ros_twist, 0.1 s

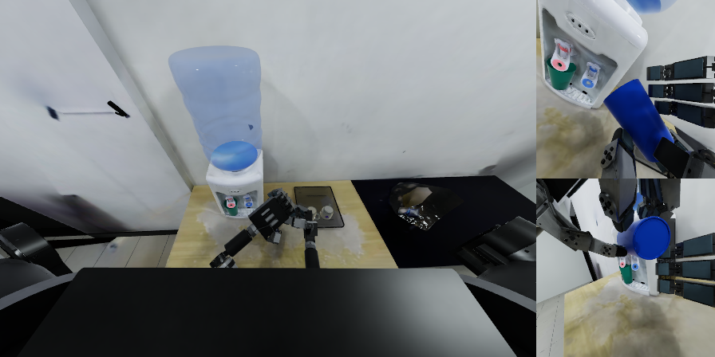R 368 -69 256, 16 98 -7, -56 15 82, 71, tips -109 -56 137, -129 -137 138, -103 -155 138, -79 -174 130. L 382 -36 267, 57 18 -80, 81 -23 53, 49, tips -109 57 137, -124 131 132, -91 140 131, -63 153 126. Base. Camera 40 1 891, 66 0 -75, 0 -100 1

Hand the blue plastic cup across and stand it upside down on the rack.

right_twist: {linear: {x: -0.012, y: 0.000, z: -0.004}, angular: {x: 0.00, y: 0.00, z: 0.00}}
right_gripper: {position: 0.070}
right_thumb: {thumb_x: 0.000, thumb_y: 0.000, thumb_z: 0.000}
right_index: {index_x: 0.000, index_y: 0.000, index_z: 0.000}
right_middle: {middle_x: 0.000, middle_y: 0.000, middle_z: 0.000}
right_ring: {ring_x: 0.000, ring_y: 0.000, ring_z: 0.000}
left_twist: {linear: {x: 0.000, y: 0.000, z: 0.000}, angular: {x: 0.00, y: 0.00, z: 0.00}}
left_gripper: {position: 0.048}
left_thumb: {thumb_x: 0.000, thumb_y: 0.000, thumb_z: 0.000}
left_index: {index_x: 0.000, index_y: 0.000, index_z: 0.000}
left_middle: {middle_x: 0.000, middle_y: 0.000, middle_z: 0.000}
left_ring: {ring_x: 0.000, ring_y: 0.000, ring_z: 0.000}
cmd_vel: {linear: {x: 0.000, y: 0.000}, angular: {z: 0.00}}
